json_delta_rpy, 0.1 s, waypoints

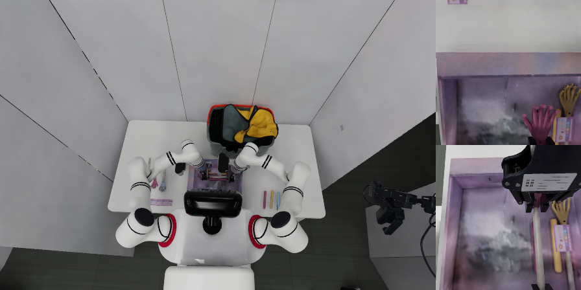R 316 -70 110, 0 22 -97, 100 -2 0, 8. L 319 43 114, 0 -20 -98, 100 -1 0, 14. Camera -104 -16 1292, 46 1 -89, 2 -100 0

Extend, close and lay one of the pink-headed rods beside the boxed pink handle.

{"right": {"position": {"x": 0.8, "y": 5.1, "z": 3.2}, "rotation": {"roll": 0.6, "pitch": 0.0, "yaw": 0.4}, "grip": 0.00}, "left": {"position": {"x": 0.1, "y": -4.0, "z": 2.0}, "rotation": {"roll": -0.3, "pitch": 0.1, "yaw": 0.2}, "grip": 0.69}}
